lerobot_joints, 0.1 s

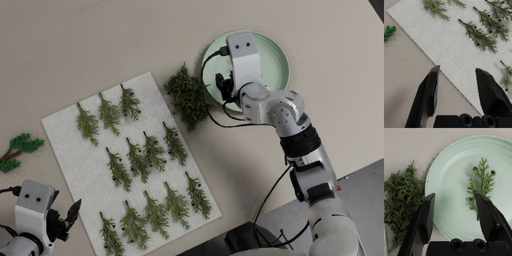R joints -43 -21 1 9 68 68 -50, 410 -157 80, 70 -4 -71, -11 -99 -5, 47. L joints 6 80 4 -9 -53 33 -40, 283 231 88, 55 -49 -67, -66 -75 1, 42. Camera 89 54 926, 27 -11 -96, -36 -93 0
{"right_j1.pos": -42.7, "right_j2.pos": -21.2, "right_j3.pos": 0.6, "right_j4.pos": 9.5, "right_j5.pos": 67.7, "right_j6.pos": 68.4, "right_j7.pos": -49.9, "right_grip.pos": 57, "left_j1.pos": 5.7, "left_j2.pos": 79.9, "left_j3.pos": 3.6, "left_j4.pos": -9.5, "left_j5.pos": -52.7, "left_j6.pos": 33.2, "left_j7.pos": -40.1, "left_grip.pos": 51}

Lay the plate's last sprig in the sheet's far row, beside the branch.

{"right_j1.pos": -42.6, "right_j2.pos": -24.3, "right_j3.pos": 1.0, "right_j4.pos": 13.0, "right_j5.pos": 65.5, "right_j6.pos": 67.1, "right_j7.pos": -45.4, "right_grip.pos": 58, "left_j1.pos": 5.7, "left_j2.pos": 79.9, "left_j3.pos": 3.6, "left_j4.pos": -9.5, "left_j5.pos": -52.7, "left_j6.pos": 33.2, "left_j7.pos": -40.1, "left_grip.pos": 52}
